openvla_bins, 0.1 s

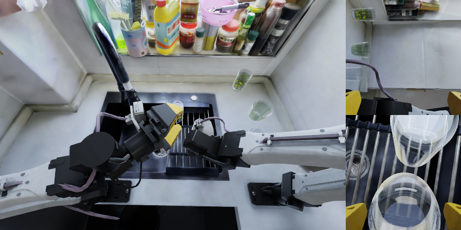R 117 118 587, -8 2 100, 99 -15 8, 76. L 10 14 357, 78 -53 32, 0 -52 -86, 85. Camera 584, 0 -51 -86

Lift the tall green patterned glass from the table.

128 126 124 130 125 130 207 128 128 128 128 128 128 227
